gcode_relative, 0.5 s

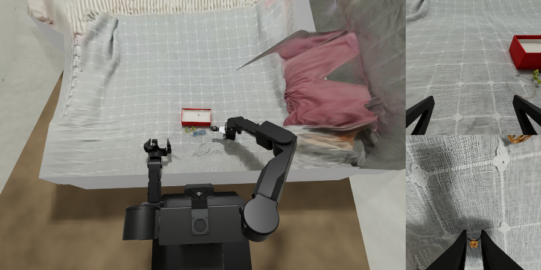R 484 -189 13, 1 0 -100, 98 -18 1, 18. L 450 221 75, 94 -2 -34, -2 -100 0, 99. Camera -1 0 1235, 38 -3 -93, -4 -100 1

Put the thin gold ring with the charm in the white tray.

T1 G91 G1 X22.6 Y29.5 Z54.0 A3.7 B-1.4 C-3.9 S15.2
T2 G91 G1 X0.0 Y0.0 Z0.0 A0.0 B0.0 C0.0 S98.9
